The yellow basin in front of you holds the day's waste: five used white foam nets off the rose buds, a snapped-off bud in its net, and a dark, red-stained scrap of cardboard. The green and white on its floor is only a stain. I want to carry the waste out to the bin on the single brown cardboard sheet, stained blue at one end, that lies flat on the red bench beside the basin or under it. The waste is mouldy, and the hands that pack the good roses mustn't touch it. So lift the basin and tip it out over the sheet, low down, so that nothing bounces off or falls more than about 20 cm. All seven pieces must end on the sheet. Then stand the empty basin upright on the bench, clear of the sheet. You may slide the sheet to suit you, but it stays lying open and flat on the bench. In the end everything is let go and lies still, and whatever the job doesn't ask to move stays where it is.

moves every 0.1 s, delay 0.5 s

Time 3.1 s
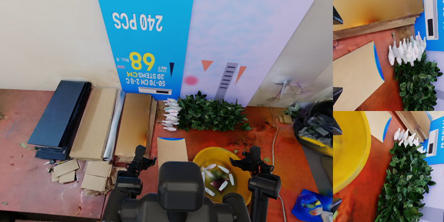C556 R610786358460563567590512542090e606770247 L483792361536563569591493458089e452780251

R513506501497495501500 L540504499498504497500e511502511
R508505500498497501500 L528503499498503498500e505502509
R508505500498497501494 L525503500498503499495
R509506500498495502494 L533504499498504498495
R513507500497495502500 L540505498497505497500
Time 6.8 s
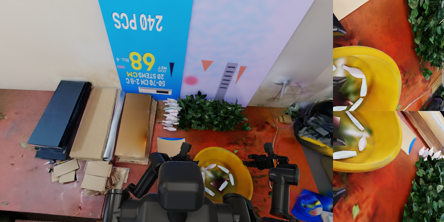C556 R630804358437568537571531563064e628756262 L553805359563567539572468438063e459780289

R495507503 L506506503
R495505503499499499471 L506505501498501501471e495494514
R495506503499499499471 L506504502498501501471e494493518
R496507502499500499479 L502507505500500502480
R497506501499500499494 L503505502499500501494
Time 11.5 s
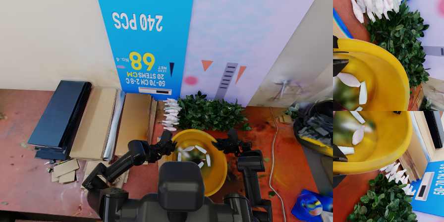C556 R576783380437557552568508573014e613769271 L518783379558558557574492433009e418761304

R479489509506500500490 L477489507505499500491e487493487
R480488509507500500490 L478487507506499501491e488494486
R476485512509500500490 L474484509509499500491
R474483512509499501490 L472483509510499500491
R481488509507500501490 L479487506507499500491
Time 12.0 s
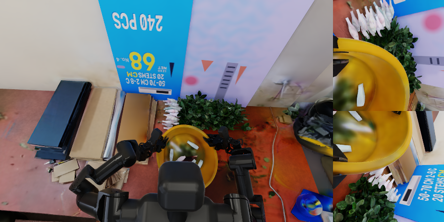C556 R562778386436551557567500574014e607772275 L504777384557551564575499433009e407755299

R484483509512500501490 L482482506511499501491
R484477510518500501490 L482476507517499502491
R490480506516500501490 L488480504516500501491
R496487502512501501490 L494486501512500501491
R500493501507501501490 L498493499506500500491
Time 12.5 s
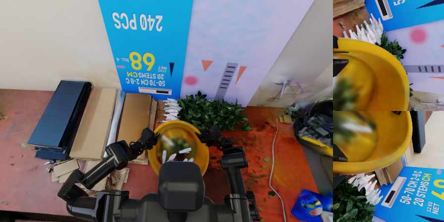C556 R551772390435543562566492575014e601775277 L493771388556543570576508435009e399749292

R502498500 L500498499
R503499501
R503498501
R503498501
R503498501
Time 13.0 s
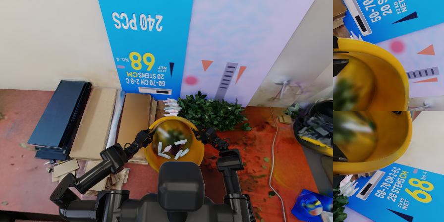C556 R546764393434526570566475571014e597777275 L487763390555527579576524439009e395745287

R502498501
R502498502
R503498502
R503498501
R502498501
R502498501
R502498501
R503498499504501500490 L501499497504500500491
R503498496509501501490 L501499495509500501491
R502502491513500501490 L501502489513500501491
R502504488515500501490e504499473 L501503486515500501491
R503505486516501502490e506498474 L501505483515500501491
R503506484516501502490 L501505482515500501491
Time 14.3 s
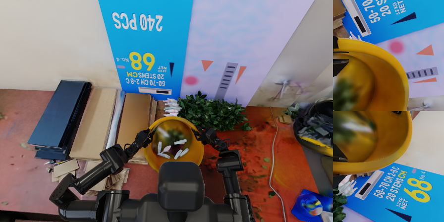C556 R546763393434524571566473570014e597777272 L487762390555524580576526440009e394745285

R503506483515500501490 L501505481515500501491
R503504484515500501490 L502504482515500501491
R504502482515501501490 L502502480514501501491
R504501479514501502490e506496489 L502501477514501501491
R505500474512500502490e509495486 L503501472512500501491e503505485
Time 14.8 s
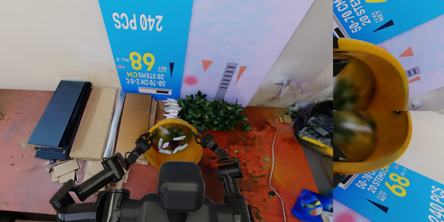C556 R546762387434501575567456559013e597777262 L488760383554501584575544451009e394747280

R505502472510500500490 L503503469510500501491e502504483
R504501476509501500490 L502501474508500500491
R504500481508501501490 L502500479507500500491
R504500488507500501490 L501500486506500500491
R503500493506500501490e505498501 L501501491505500500491
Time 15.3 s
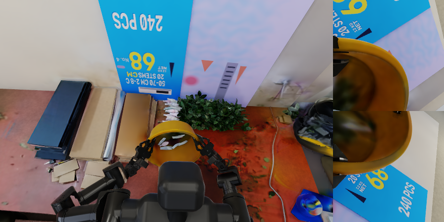C556 R547761376434479572568443546013e597776255 L488760372555479581574558465009e395749274

R502499496505501500490e506499504 L500500495505500500491
R502498497505501500490 L500500496505500500491
R502498498506500501490 L500500496506500500491
R502498499506500501490 L500499497506500500491
R502498500506500501490 L500499498506500500491
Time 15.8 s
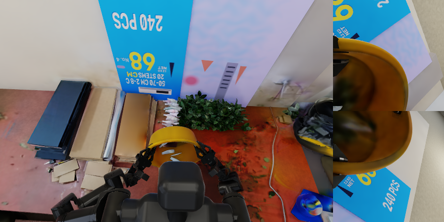C556 R548762367434468568569438537013e597776251 L489760363555469577573563473009e396750270

R502498500506501501490 L500499499506500500491
R502499502506501501490 L499500501506500500491
R502499504507500501490e503501515 L499500502506500500491
R502498507507500501490e504501519 L499500504506500500492
R501498508507500500490 L499500506506500500492
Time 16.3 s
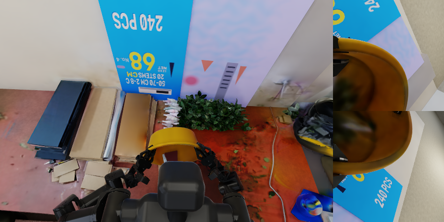C556 R548761365434461565569435531013e598776254 L489760361556462574573566479009e398752270

R501498508507501500490 L499500507507500501492
R501497508507501501490 L499500507507500501492
R502497507508500501490 L499499505508500501492
R502496506508500501490e502499521 L499498504508500500492
R502487504508501501490e506498515 L499490502508500500492
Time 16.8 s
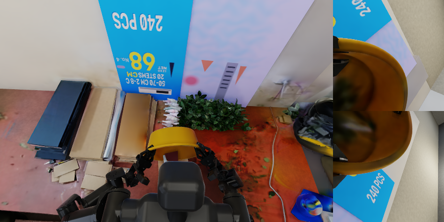C556 R548761366435454560570432523013e597777260 L489760362556454569572568486009e400755272

R502478501509500501490 L500481499508500500492
R502471499507500501490 L500473497507500500492
R502468498505500500490 L500469497505500500492
R502479498 L500481498
R502493499 L499494499
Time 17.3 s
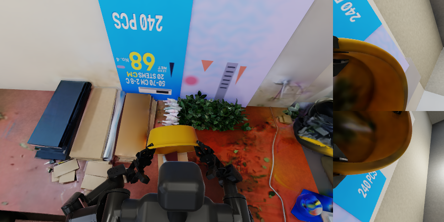C556 R547760368435446554570430514013e596778268 L489758364556446562571570496009e402758274

hold
hold
hold
hold
hold
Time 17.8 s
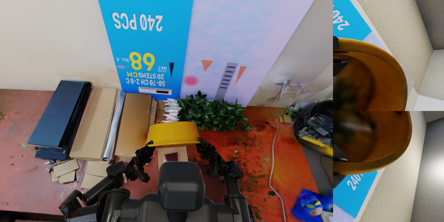C556 R548750367436442549571430509013e598777269 L489749363556442558572570501009e401756275

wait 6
R501496506496501500490 L499497506496500500492
R501494511492501500490 L499495511491500500492
R502491515487500499490 L500492516487500499492
R504490519484500499490 L501492520484500498492
R506490520482500499490 L504491521483500498492
R508491520482500499490 L505492521482500499492
R510492519482500499490 L508493520482500499492
R511494519482500499490 L509495521482500498492
R514496519482500498490 L512497520482500498492
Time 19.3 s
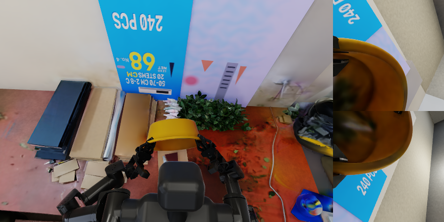C556 R548748374435453560569431522013e602775266 L490747369556453568573568488009e399754276

R515498518482501498490 L513499519482500498491
R519500516482501498490 L516501518482500498492e516517512
R521501515482501498490 L519502516482500498491e521521516
R528502511484501498490 L526504511483500497491
R534503506485501498490 L532504508484501497491
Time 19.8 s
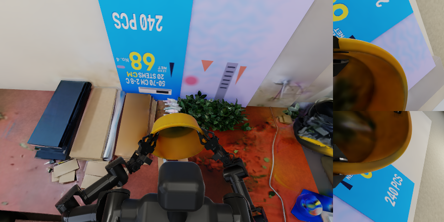C556 R553748384434478572568442545013e612770264 L494746380555479581574558465009e400755278

R528502503490501499490 L525502504489501498492
R528502500491501499490e509492496 L526502501491501499492
R533506497489501499490 L531506499489501499492
R538505497488502498490 L536506499488501499492
R538506496488502498490 L535506498488501499492
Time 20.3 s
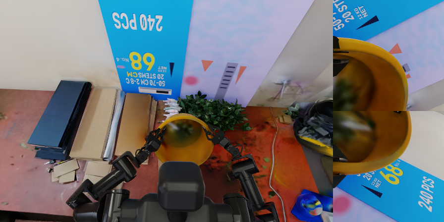C556 R564752390434505575567459562013e621763265 L506751387555506583575541448009e410763286

R538507495488502498490 L535508497488501499492e545515517
R538509494488502499490 L535509496488501499492e547513515
R524505497493502499490 L522505498493501499492
R524507496493502499490 L521507497493501499492
R530513493489501499490 L528513494489501499492
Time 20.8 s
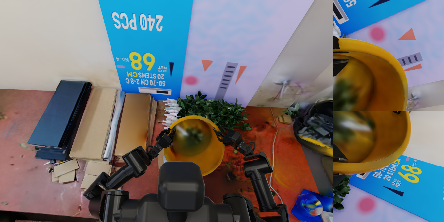C556 R579755388435522573567472568013e627757263 L521755386556522580574528439009e426770296

R535514493487501499490 L533514494487501499492
R533515492488502499490e506492499 L531515493488501499492
R532517491489502499490e504494498 L529517492489501499492e526499507
R532520490490502499490 L529519491489501499492e521497507
R521512495494501499490 L518511495494501500492
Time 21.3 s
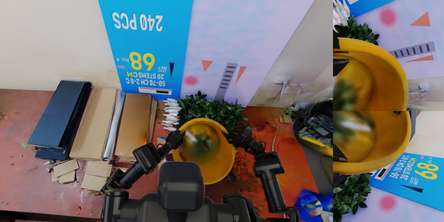C556 R593761384437535569568484571013e632751261 L535760383558536573574515434008e444774302

R520513494494501500490 L518513494494501500492
R524520491491502500490 L522519491492501500492
R528524489490502499490 L526524489490501500492e514498503
R527525488490501499490 L525525488490501500492e508497505
R526527488490501499490 L523527489490502500492
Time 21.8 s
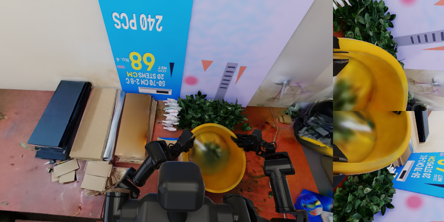C556 R607769379438548562569496572013e635746260 L548768380559548565573502432008e459775304

R523526489490501499490 L521526489490501500492
R521528490490501499490 L518528488490501500492
R519531490490501499490 L516530489490501500492
R516529491490501499490 L514528490491500500492
R514529492491501499490 L512529490492500500492
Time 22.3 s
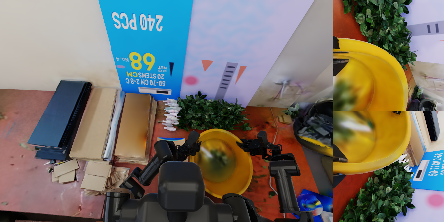C556 R618780374438557554570508571013e637743260 L559779375560558556572491431008e465774305

R512532492492501499490e497506508 L510532490492501500492
R510527492493501499490e496507507 L507527491493501500492e494497506
R508524495494501499490 L505524493494500500492e492497508
R506522497495500499490 L504522495495500500492
R505522496496500499490 L503521495496501501492
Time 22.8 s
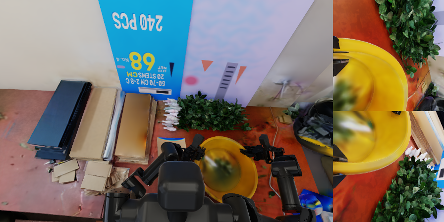C556 R625794368439566544570520568013e638741263 L567794370560566545572480434008e466773306

R505517498497500499490 L502516496497501500492
R504513499497501499490 L502513497497500500492e492495510
R504511500497501499490 L501511498497500500492e491493513
R502510500497500500490 L500510499
R502508500 L500508499498501500492
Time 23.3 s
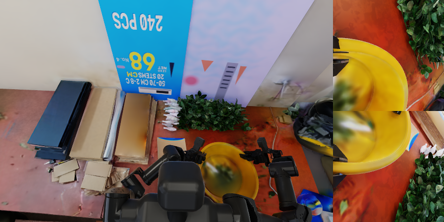C556 R628806365439570537570527566013e637743267 L569806366560570538572473436008e465773308

R502507500 L500506499
R502506500499501499490 L500505499e493494510
R502505501498501499490 L500505499498500500492e492493512
R502505501 L499506499
R502504501 L500505499
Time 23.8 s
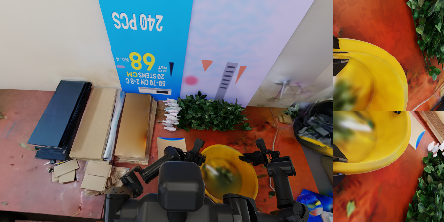C556 R629812364439572533570530565013e636745269 L570812366560572535572470437008e463771310

R502503500 L500503499
R502502500 L499502499e497497505
R501502500 L499502499e497497505
R501502499 L499502498
R501502499 L499502498
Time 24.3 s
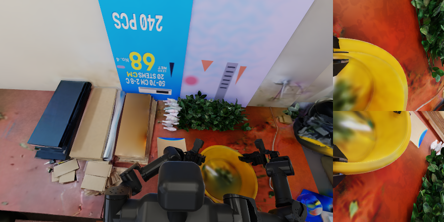C556 R629814364439573532571531564012e636746271 L570814365561572533572468438008e462770313

R501501500 L499502498
R501501500 L499502499
R501502499 L499502499
R501502499 L499502499
L499502498
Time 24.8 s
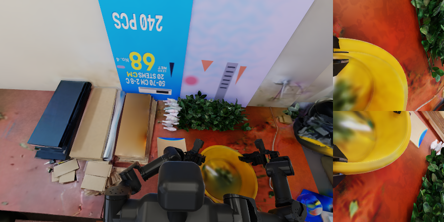C556 R629814364439572533571530564012e635746271 L570814366561572533572468438008e461769314

L499502498
L499502499
L499502499
R502501499499500500540 L499501498499500501540
R502501499499500500540 L499501498499500501540
R504495498501500501536 L495495498501500499538
R507489496502500502517 L492488496502499498518e483498502
R515481492503501503505 L486481490503499497507e474500498
R520476489504502504500 L482475487505499497500
R520477489503502504500 L483475487504499496500
R518480490503502503500 L485477488503499496500
R510489494 L492486494502499498500
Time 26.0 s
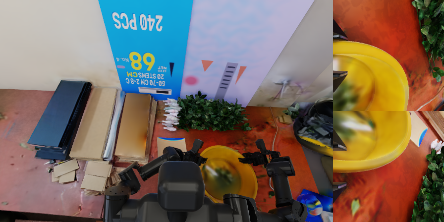C556 R631813364439572533571530564053e636745270 L568813365561572534572468439051e457769313

R503497497 L498494497
R498500499 L501498499
R498500500
R498500500
R498499500
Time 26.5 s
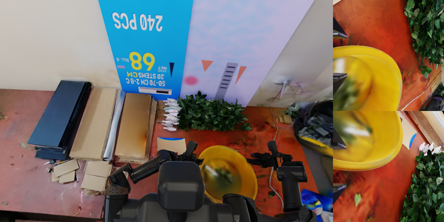C556 R640802360437567540571530563053e638741265 L560803360563566540572469437053e447770311

hold
hold
hold
hold
hold
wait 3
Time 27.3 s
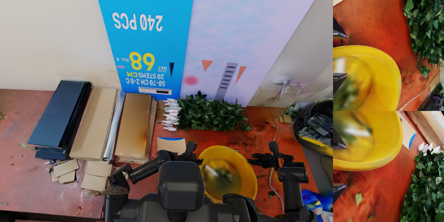C556 R639803359437566539571530563053e638741264 L560803360564566540572469438053e446770310

hold
hold
hold
hold
hold
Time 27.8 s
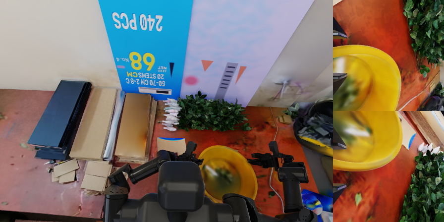C556 R639802359436566539571530564053e638741264 L560803360564566540572469438053e446770310

done
